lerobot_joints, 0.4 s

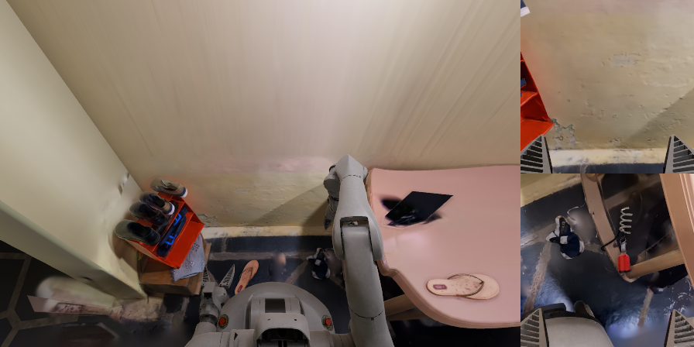R joints 103 15 163 -85 -127 -69 -45, 438 -286 709, -10 -24 -97, -44 -86 26, 119. L joints 127 -18 -6 -163 5 16 -20, 338 255 548, 93 -1 -36, 0 -100 1, 118. Camera -60 32 1655, 66 3 -75, 2 -100 -3
{"right_j1.pos": 103.1, "right_j2.pos": 14.6, "right_j3.pos": 162.7, "right_j4.pos": -85.4, "right_j5.pos": -126.6, "right_j6.pos": -68.6, "right_j7.pos": -45.3, "right_grip.pos": 99, "left_j1.pos": 126.7, "left_j2.pos": -18.0, "left_j3.pos": -5.6, "left_j4.pos": -163.2, "left_j5.pos": 4.7, "left_j6.pos": 15.7, "left_j7.pos": -20.1, "left_grip.pos": 99}

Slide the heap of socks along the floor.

{"right_j1.pos": 98.8, "right_j2.pos": 14.5, "right_j3.pos": 161.7, "right_j4.pos": -84.9, "right_j5.pos": -128.0, "right_j6.pos": -64.5, "right_j7.pos": -41.5, "right_grip.pos": 100, "left_j1.pos": 126.7, "left_j2.pos": -18.0, "left_j3.pos": -5.6, "left_j4.pos": -163.2, "left_j5.pos": 4.7, "left_j6.pos": 15.7, "left_j7.pos": -20.1, "left_grip.pos": 99}
